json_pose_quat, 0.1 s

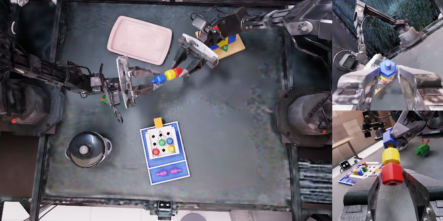R 119 -24 97, -71 70 6, 65 69 -32, 31. L 79 35 135, 9 -99 5, -80 -10 -59, 25. Camera -104 4 708, 15 1 -99, 4 -100 0
{"right": {"position": [0.119, -0.024, 0.097], "rotation": [0.709, -0.358, -0.585, -0.164], "gripper": 0.031}, "left": {"position": [0.079, 0.035, 0.135], "rotation": [0.295, 0.340, -0.601, 0.660], "gripper": 0.025}}

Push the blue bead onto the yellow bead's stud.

{"right": {"rotation": [0.710, -0.358, -0.584, -0.164], "gripper": 0.021}, "left": {"position": [0.081, 0.032, 0.133], "rotation": [0.296, 0.340, -0.599, 0.661], "gripper": 0.015}}
